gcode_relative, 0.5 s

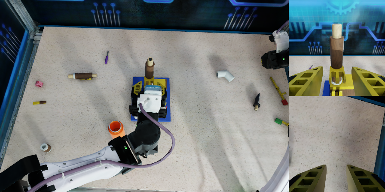R 554 -442 96, 51 7 -85, 26 -96 7, 28. L 338 27 252, 100 -1 0, -1 -100 0, 42. Camera 34 34 826, 43 1 -90, 4 -100 1

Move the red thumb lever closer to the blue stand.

T1 G91 G1 X-27.9 Y-43.2 Z-5.1 A0.1 B6.3 C1.3 S28.5
T2 G91 G1 X0.0 Y0.0 Z0.0 A0.0 B0.0 C0.0 S42.8
